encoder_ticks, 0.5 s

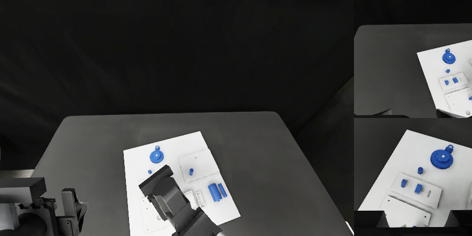R joints 36 107 73 -13 0 0, 377 25 67, 55 40 -73, 59 -81 -1, 28. L joints -1 72 72 -40 0 1, 341 243 228, 76 -2 -65, -3 -100 0, 74. Camera 269 -7 642, 63 -4 -77, -6 -100 1
2458,3265,2875,1902,2046,2051,28,2035,2868,2865,1589,2051,2056,74

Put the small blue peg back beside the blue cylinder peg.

2457,3307,2877,1906,2047,2048,27,2035,2868,2865,1589,2051,2056,74
